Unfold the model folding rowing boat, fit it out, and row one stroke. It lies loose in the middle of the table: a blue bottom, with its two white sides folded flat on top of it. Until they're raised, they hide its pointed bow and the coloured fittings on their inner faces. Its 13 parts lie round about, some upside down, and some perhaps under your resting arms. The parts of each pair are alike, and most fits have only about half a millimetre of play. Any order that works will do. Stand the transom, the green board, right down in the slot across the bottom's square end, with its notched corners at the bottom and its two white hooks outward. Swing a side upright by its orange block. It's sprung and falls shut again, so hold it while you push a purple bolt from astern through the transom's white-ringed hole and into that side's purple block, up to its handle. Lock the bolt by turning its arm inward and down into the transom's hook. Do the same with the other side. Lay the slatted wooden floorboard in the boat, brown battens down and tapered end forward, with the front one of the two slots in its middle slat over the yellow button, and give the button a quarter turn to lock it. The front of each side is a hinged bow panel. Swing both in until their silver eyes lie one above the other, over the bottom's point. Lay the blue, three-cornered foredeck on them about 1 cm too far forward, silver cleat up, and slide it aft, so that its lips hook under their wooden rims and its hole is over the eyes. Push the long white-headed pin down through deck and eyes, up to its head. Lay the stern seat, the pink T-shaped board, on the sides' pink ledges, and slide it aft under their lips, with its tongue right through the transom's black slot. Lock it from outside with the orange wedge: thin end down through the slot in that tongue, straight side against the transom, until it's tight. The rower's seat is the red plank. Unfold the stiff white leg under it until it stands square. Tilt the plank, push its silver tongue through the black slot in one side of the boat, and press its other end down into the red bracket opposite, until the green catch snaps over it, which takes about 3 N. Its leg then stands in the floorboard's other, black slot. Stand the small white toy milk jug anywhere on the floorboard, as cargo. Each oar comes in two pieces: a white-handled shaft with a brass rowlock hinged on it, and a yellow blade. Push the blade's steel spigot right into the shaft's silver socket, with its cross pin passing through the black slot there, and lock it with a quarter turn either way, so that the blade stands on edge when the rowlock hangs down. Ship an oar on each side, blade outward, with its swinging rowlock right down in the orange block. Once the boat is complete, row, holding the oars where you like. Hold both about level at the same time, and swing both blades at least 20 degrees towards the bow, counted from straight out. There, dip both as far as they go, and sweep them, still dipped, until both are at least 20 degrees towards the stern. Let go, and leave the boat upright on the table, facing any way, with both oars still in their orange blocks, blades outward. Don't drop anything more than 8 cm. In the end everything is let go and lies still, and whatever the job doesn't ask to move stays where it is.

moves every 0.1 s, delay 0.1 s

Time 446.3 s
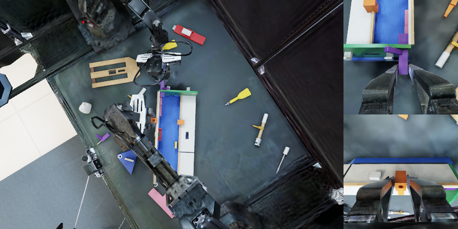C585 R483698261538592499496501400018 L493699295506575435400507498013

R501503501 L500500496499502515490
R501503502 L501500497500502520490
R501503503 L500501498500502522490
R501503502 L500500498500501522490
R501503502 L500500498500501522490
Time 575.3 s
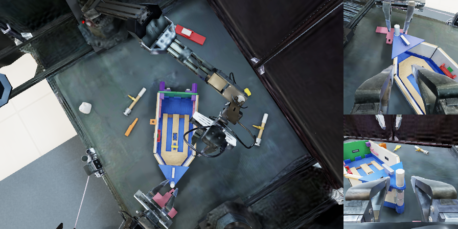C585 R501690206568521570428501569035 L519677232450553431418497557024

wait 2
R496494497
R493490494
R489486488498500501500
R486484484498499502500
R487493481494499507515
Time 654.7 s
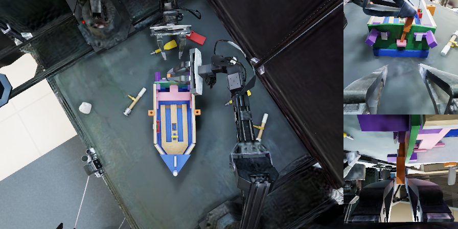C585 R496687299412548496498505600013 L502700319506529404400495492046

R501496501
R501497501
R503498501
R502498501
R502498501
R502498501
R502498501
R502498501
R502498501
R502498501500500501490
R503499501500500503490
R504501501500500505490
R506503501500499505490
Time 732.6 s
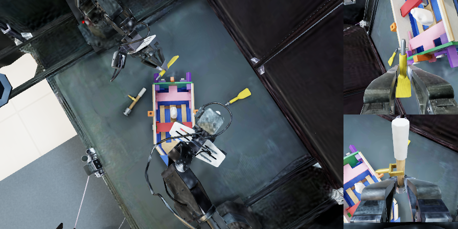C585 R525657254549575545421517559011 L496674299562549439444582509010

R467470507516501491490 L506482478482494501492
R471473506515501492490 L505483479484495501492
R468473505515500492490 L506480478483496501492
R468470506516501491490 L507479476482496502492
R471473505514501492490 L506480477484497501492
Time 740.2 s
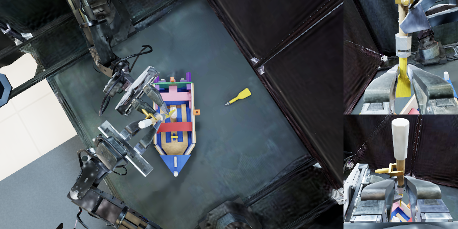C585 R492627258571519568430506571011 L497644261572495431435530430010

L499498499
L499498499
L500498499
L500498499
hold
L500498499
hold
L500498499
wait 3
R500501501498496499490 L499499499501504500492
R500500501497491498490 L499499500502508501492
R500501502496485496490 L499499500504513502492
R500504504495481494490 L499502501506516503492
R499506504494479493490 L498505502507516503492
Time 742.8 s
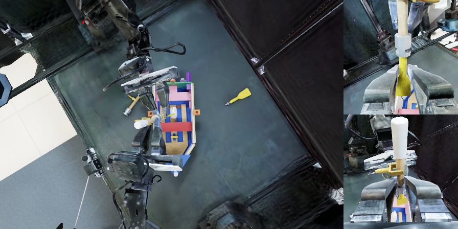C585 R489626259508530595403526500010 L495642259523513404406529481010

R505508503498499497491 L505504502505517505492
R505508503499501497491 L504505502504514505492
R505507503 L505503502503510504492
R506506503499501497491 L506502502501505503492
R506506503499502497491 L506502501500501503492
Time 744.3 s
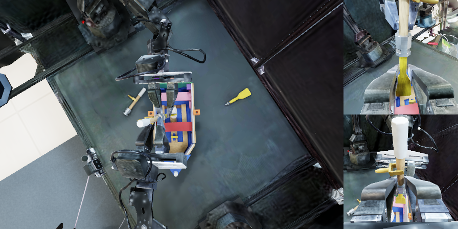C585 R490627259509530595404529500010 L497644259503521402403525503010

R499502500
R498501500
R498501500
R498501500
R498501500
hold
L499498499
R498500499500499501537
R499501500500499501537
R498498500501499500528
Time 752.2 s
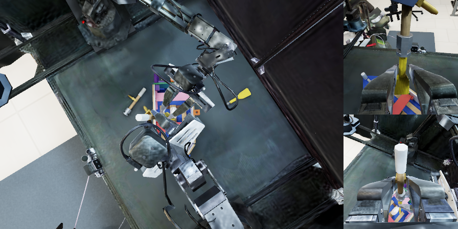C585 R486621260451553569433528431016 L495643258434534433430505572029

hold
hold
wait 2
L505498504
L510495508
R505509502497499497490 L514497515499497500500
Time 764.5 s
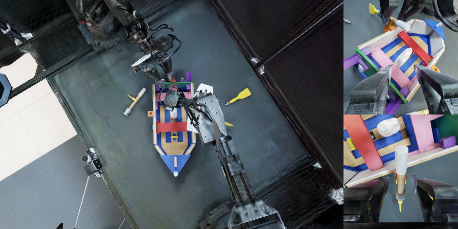C585 R521692268501600503469504405039 L495683292548548427441456432032

R500485500 L479501491498488519500
R505477503501497502500 L480502491498488519500
R510470507502494504500 L482500490498489518500
R521473513502488508490 L483498488498489517500
R529477516502484511490 L485497488499489517500
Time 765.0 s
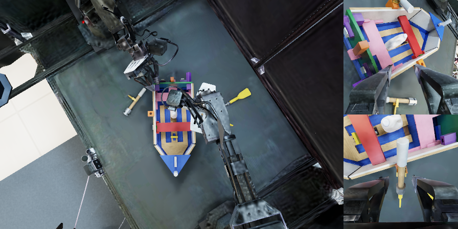C585 R525688268498600500476499403035 L485685289546560435472440425032

R534485518502482512494 L485498489500488517500
R535493517501482513500 L485499488500488517500
R532502517500482513500 L485501488501488517500
R533507517499482513500 L485503489502488517500
R532512516499482512500 L486505489503488517500
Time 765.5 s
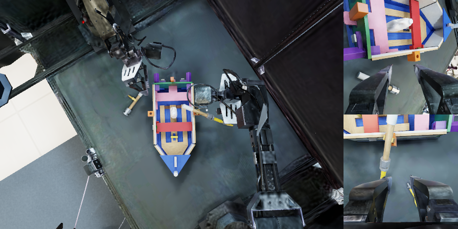C585 R541687275479598495505496400030 L477687286539573444505438422032

R530515515499482512500 L486506489504489516500
R520510512500487509500 L491502491502492510500
R519512511500488508500 L492503492503493509500
R520515512500486509500 L492505491504491510500
R519514511500487508500 L492504492504492510500
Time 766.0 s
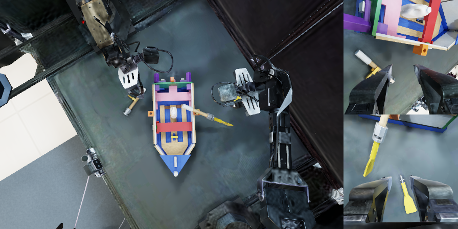C585 R552695279467593487528496404030 L472691284532583454530445422032

R522517511500488508500 L492504491504493509500
R522520512500487509500 L492506492505492510500
R521520511500487508500 L492505492505492509500
R519518509500489507500 L490508492506490510500
R516514509501490507500 L489511491508488512500
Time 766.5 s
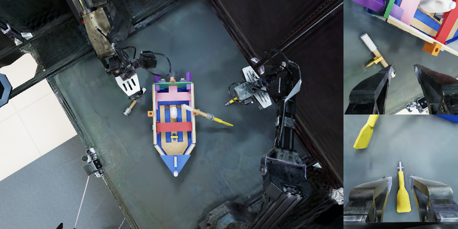C585 R562707282458588477546499411029 L467695282522592466552460424032

R509507507501494505500 L488513491509488513500
R503499505502497502500 L488514491510487513500
R500494503 L488515491511486513500
R498494503 L488515492511488512500
R498493503 L492509493507492508500
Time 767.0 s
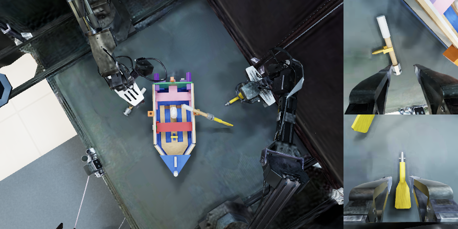C585 R565709283457587476548500413029 L461702280509598483571482432032

R497493502 L493508494506493506500
R498493502 L495507494506494505500
R498494502 L495506495506495504500
R498494502 L496505495505495504500
R499494502 L496503495503496503500
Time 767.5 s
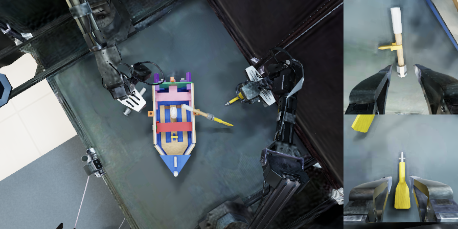C585 R564709283456587476549501413029 L459706279501600492579494438032

R499495502 L497504496504496503500
R499496501 L497504496504496503500
R499497501 L497504495504496503500
L498501496502498501500
L499499497
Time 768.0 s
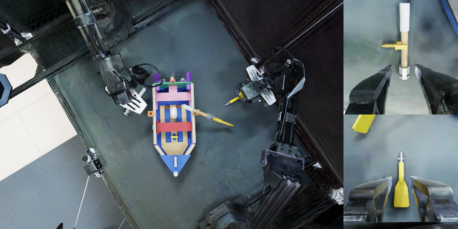C585 R564708284457587477549502413029 L457708278496600498582501443032

L500497497
L501497497
L501497497
L500498498
L500499499
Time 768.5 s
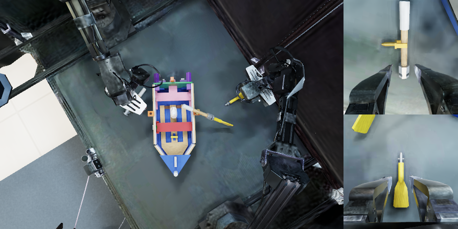C585 R564708284457587477549502413029 L457708277497600497582501443032

hold
hold
hold
R499507499 L500507499
R497512498 L499512499
R496515497 L499515499
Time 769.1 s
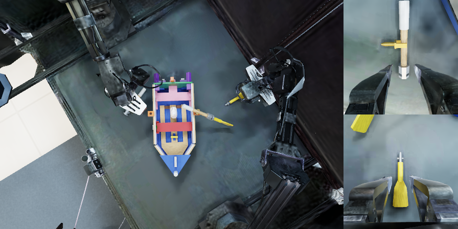C585 R564710284457587478549502413029 L457710277497600497582501443032

R496512496 L499511501
R496511496 L499511503
R497511495 L498511504
R497512495 L498512505
R497511496 L498511506
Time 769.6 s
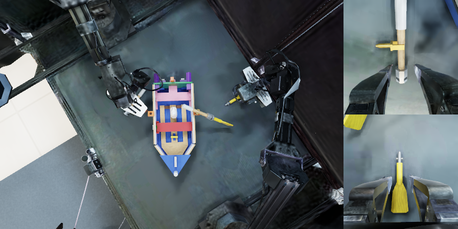C585 R563713284457587478549502413029 L457713276498600497582500443032

R497511496 L498511506
R498511496 L498511505
R497509495 L498509505
R498507495 L498506505
R498506496 L498504506
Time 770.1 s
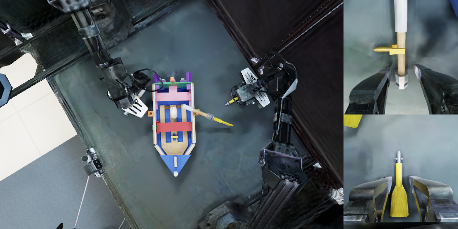C585 R562715283457588478549503413029 L457716276498600497582500443032

R499505497 L498504506
R499505497 L498502504
R499505497 L499502503
R500505497
R500503498
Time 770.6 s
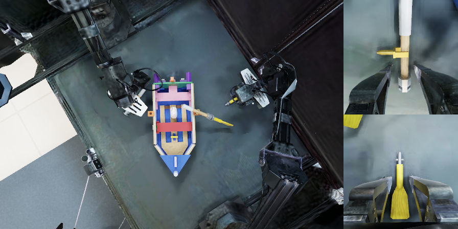C585 R562715283457587478549502413029 L457716277497600498582501443032

R500502499
R500502499
R501502499
R500502499
hold
R500502499
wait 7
R500500500500500500471 L500500500500499500469
R500500500499500500471 L500499500500500500469
R500500500500500500484 L500499500500499500482
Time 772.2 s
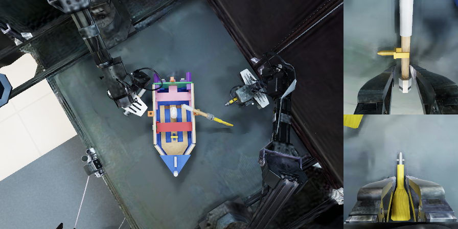C585 R562716283457587477550502413010 L457716277497600498582501443008

R500500500500500500491 L500499500500500500493
R500500501500500500491 L500499500500500500493
R500500501500500500491 L500499500500500500493
R500493500 L500492499
R500485501 L500484499
R496472499500503502491 L504469498501499497493
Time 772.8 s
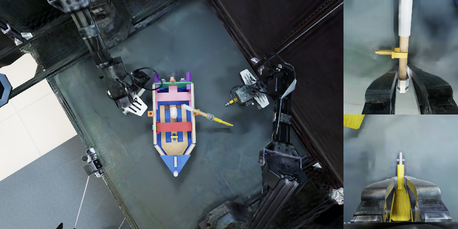C585 R562715282456587476550501413010 L456715278497600499582502443008

R490461497500507504491 L510457495502498493493
R482452493500512508491 L517448492504497486493
R475450489500516511491 L522443490506497482493
R473452487500519513491 L525440490508497479493
R473454486499521514491 L526439491509497478493
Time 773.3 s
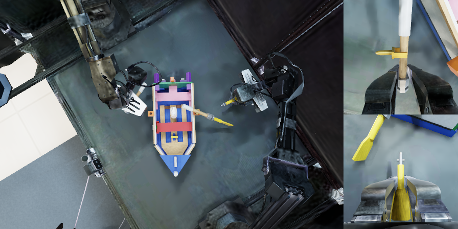C585 R552701278443580481535503406010 L463696277515598509585492448008

R474456485499521514491 L527438491509496478493
R474457486499521514491 L527438491509496478493
R476462487499519513491 L525445492508496480493
R479466489499518512491 L523451493507497482493
R482472490499515510491 L519458493506497484493
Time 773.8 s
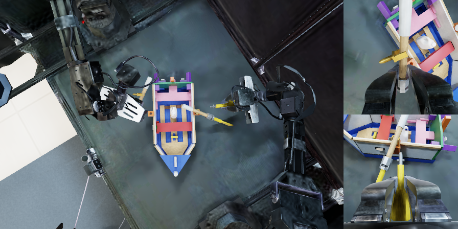C585 R539686272425566498505503400010 L475672275544586525583472451008

R483473491499515510491 L518459494506497484493
R483474491499515510491 L519458494507497484493
R483475491499515510491 L518459494506497485493
R483476490499515510491 L518457494506497485493
R481476490498515510491 L518456494506497484493
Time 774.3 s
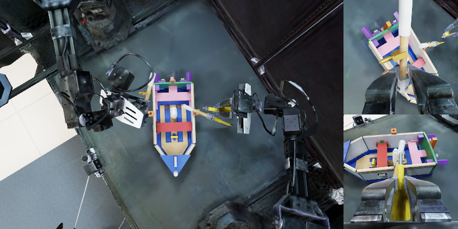C585 R532677268418555513484499401010 L483656273559572536578460453008

R481477490498514510491 L517458494506497485493
R480479490499514510491 L517457494507497485493
R477479489499514510491 L517455495507497484493
R478480490498513510491 L516458495506497485493
R475479488497515512491 L514462496504497486493
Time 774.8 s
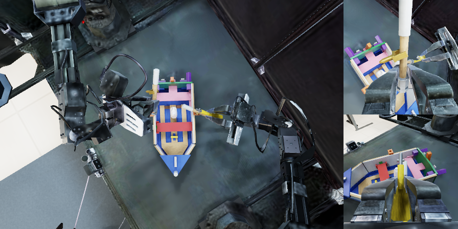C585 R524670264415546527467494406010 L490642271569556546572450451008

R472478486497517513491 L512465496504498488493
R470478485497519514491 L508476498502499492493
R469478484497520515491 L504486499501499495493
R471480485497520515491 L502492500
R471482485496520515491 L502493500
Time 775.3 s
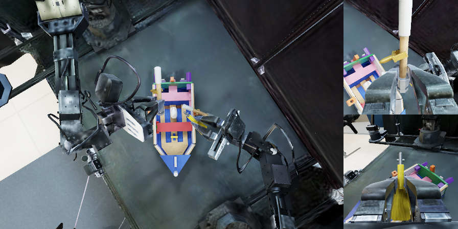C585 R512661258418531549445483419010 L493635270573547550568445451008

R471484485496519516491 L501493500
R472486484496519516491 L501493500
R475489486496518514491 L501494500
R477492486496517512491 L500496500
R481494489496514511491
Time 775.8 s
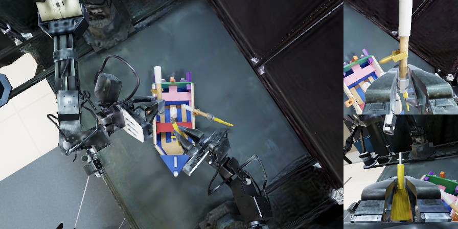C585 R500654253430517569430467437010 L493634270574546549567444451008

R483496489496512510491
R486497492496511509491
R487498493496510508491
R491496500497507506491
R495495505497504504491
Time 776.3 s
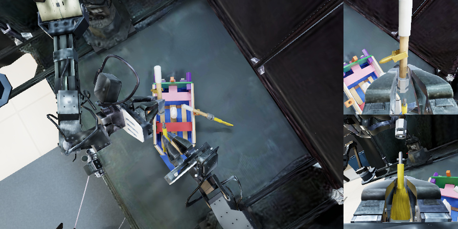C585 R493652249439512579425457449010 L493634270574546549567444451008

R498492508499502502491
R498490509500502501491
R497491509
R498492509
R497491509
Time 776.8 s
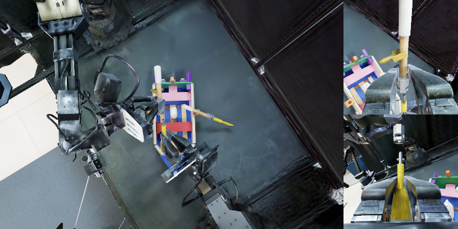C585 R494649252442513580424455453010 L493634270574546549567444451008

R498493508
R499496507
R500498506
R500500505
R500500505
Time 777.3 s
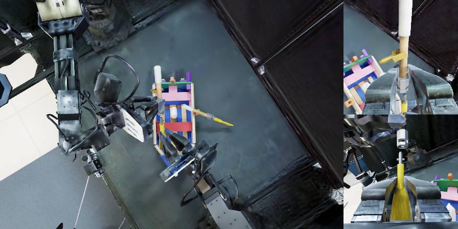C585 R493647252441513580425455452010 L493633270574546549567444451008

R500500505
R501499505
R501500503
hold
hold
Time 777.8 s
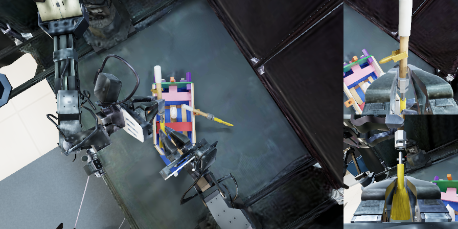C585 R493647253442513580424455452010 L493633270574546549567444451008

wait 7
R500499501
R500498502
R500496503501500500491
R501497505
R500497504
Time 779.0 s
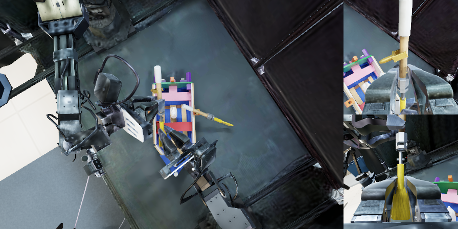C585 R492647254441512580425455452010 L493633270574546549567444451008

R501498503
R501498502
R501498503
R501498503
R501498503
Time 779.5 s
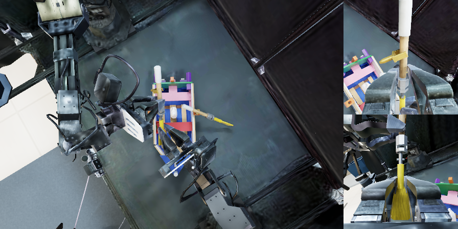C585 R492646255441512580425455451010 L493633270574546549567444451008

R501497503
R501496503
R501495503
R501495503
R501497502
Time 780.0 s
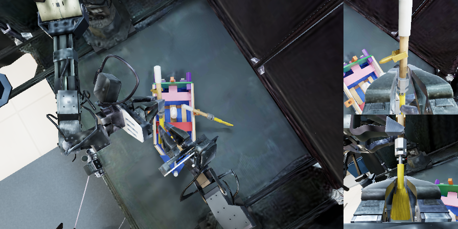C585 R492645256441512580425455452010 L493633270574546549567444451008

R501498502
R501497501
R501498501
hold
hold
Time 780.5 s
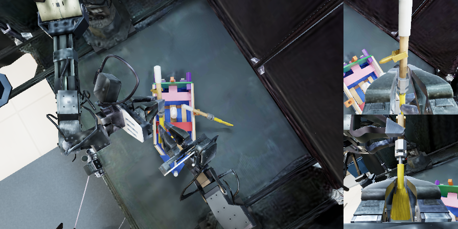C585 R492644257441512580425455452010 L493633270574546549567444451008

hold
R501496503
R501493505
R501491507
R501490507
R501491506
R501493505
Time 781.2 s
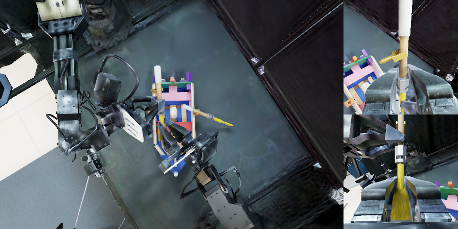C585 R492642259441513580425455452010 L493633270574546549567444451008

R501495503
R501496502
R501496502
R501496502
R501496502
R501496501
R501496502 L500502499
R501497501
R501498501
R501498501 L500502499
R501498501 L500502499
R501498501 L499502499
R500498500 L500502499
R500498500
hold
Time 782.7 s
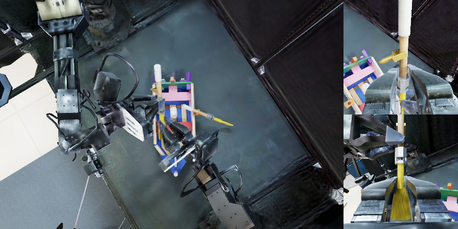C585 R493641259441513580425455452010 L493633271574546550567444452008

L499502499
L499502499
L499502499
R500498500501498503491 L500502499500504498493
R500499500501495506491 L500502499500507495493
R499500500500489510491 L499502497501512490493
R499503498500485512491 L497504496502515487493
R498504496500483512491 L497506494502517485493
R499506496500483513491 L498506493502518485493
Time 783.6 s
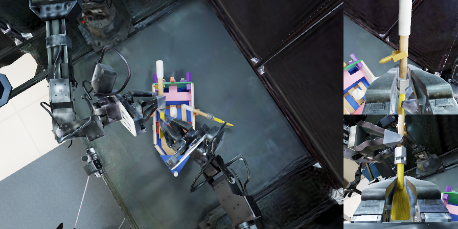C585 R493640260427500569444443441010 L495631272588531535547433442008

R499505496500483514491 L497507493503518485493
R500504498499483515491 L497505495503518485493
R500503499499483515491 L498504496503517484493
R499502499499484515491 L497504495503517484493
R499502499499484515491 L497503495503517484493
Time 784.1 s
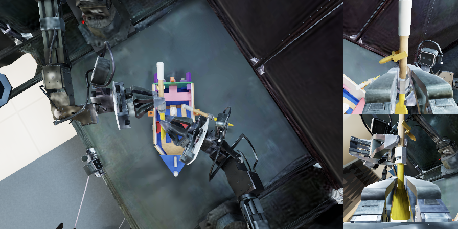C585 R493641260415484550472433431010 L496632271598511515518427434008

R499501498499484515491 L496503495503518485493
R500501499500488512491 L497504495503515488493
R500502499500491509491 L497504495503511490493
R500502499499495505490 L497505496503506494493
L497505497502503497493
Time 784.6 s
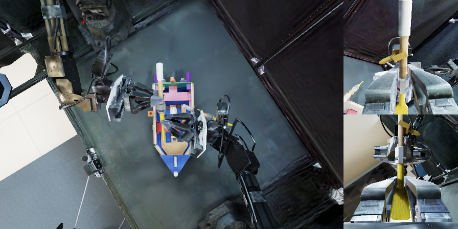C585 R493641259411469534496431428010 L496631271600494498494427432008

L497505497502502499493
R500502500 L497506497
R500502500 L497506497
R500502500 L497506497
L498506497
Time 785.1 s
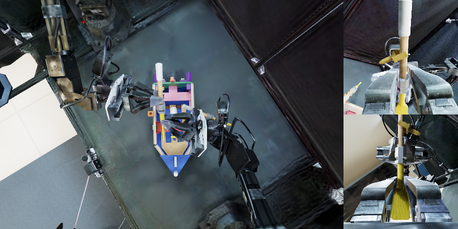C585 R493641259411469534497430428010 L496631271600493497492427432008

R500502500 L498505497
L498505498
L498504497
L498504497
L498504497
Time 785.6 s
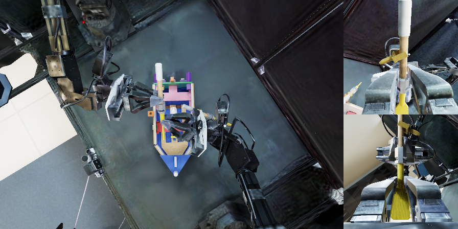C585 R493641259411469534497430429010 L496631271600493497492427432008

L498503498
L498503498
L498502498
L498502498
L498502498
L498502497
L498502498
L498502498
L499501498
L498502498
L498502498501501500539
L498502498501501500539
R499500498 L499498499500500500530
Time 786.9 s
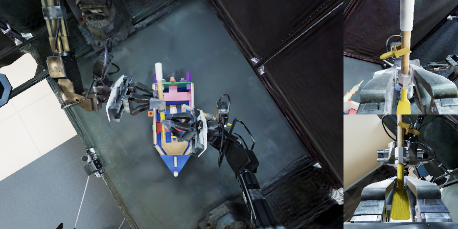C585 R494640260412468536497430429010 L494634269600495495493429430040

R499502499 L500494500499500499511
R496502497 L504492504
R497502497 L505492504498498498500
R497502497 L504493504
R497500498 L504494503
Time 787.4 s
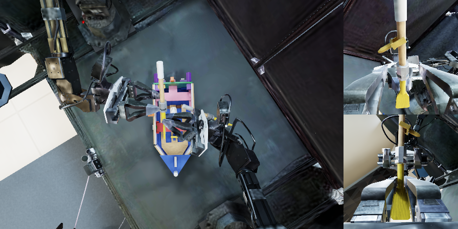C585 R494641260412469536496430429010 L494634269600494494491429430046

R498500498500503497491 L503495503498495503500
R498499499500506494491 L502496502498492507500
R498501498500510490491 L501499501499489511500
R498503498500513487491 L500504500500486515500
R498503498500515485491 L500504500500484516500
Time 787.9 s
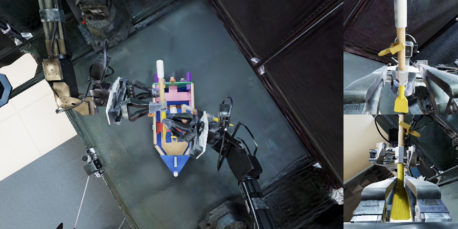C585 R494640260413478545481432429010 L494632270600505507508428432046

R498504498500515485491 L500504500499484517500
R498504498500515485491 L500504500499483517500
R498504499500515485491 L500503500499483517500
R498505499499515485491 L500503500499484516500
R498506498499515485491 L500503501499484517500
